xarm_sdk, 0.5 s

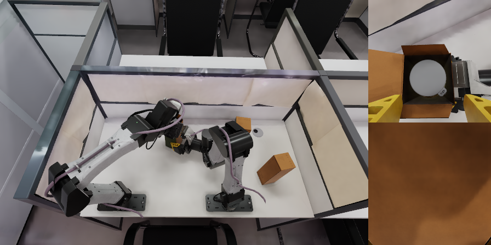R 288 4 67, 41 89 -21, 91 -42 0, 66. L 265 23 240, 61 -28 -74, -43 -90 -1, 56. Camera -172 -13 931, 54 -2 -84, 0 -100 3
right.set_servo_cartesian([288.4, 4.3, 67.4, -179.5, -78.0, 64.4])
right.set_gripper_position(594)
left.set_servo_cartesian([264.6, 23.3, 239.8, -179.2, -41.9, -26.1])
left.set_gripper_position(506)

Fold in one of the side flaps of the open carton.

right.set_gripper_position(566)
left.set_servo_cartesian([240.2, 32.5, 255.9, -180.0, -41.3, -25.0])
left.set_gripper_position(494)
